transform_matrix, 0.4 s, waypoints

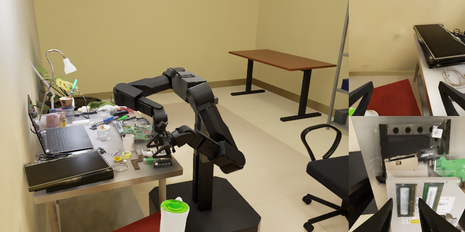R 317 159 47, 2 18 -98, 99 -11 0, 37. L 431 411 174, 93 -1 -37, 0 -100 3, 99. Base. Camera 738 1658 806, -29 -89 -34, -95 31 0
right matrix: 0.107 0.994 0.019 0.317 0.977 -0.109 0.183 0.159 0.184 -0.001 -0.983 0.047; gripper: 0.037
left matrix: 0.367 0.003 0.930 0.431 0.027 -1.000 -0.007 0.411 0.930 0.027 -0.367 0.174; gripper: 0.099
base: 0.000 0.000 0.000

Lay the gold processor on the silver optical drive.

right matrix: 0.109 0.994 0.012 0.316 0.979 -0.109 0.170 0.158 0.170 -0.007 -0.985 0.048; gripper: 0.038
left matrix: 0.367 0.003 0.930 0.431 0.027 -1.000 -0.007 0.410 0.930 0.027 -0.367 0.174
